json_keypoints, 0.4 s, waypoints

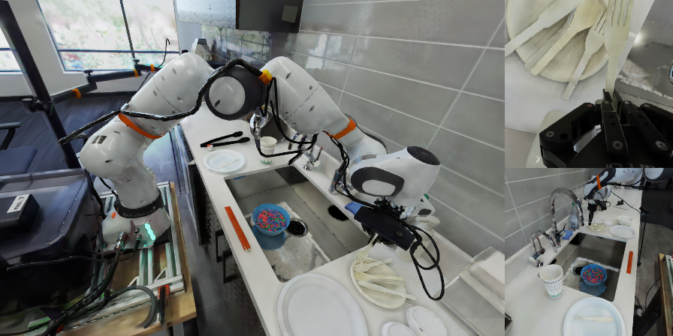R 666 -345 240, 10 4 -99, -34 94 0, 8. Camera 110 -593 801, 34 75 -56, 93 -38 6
{"arm": {"points": [653.9, -349.6, 359.7, 670.5, -358.0, 240.3, 660.8, -331.5, 240.4]}}

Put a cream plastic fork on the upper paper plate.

{"arm": {"points": [580.0, -227.1, 364.3, 595.2, -231.6, 244.9, 588.3, -212.9, 245.0]}}
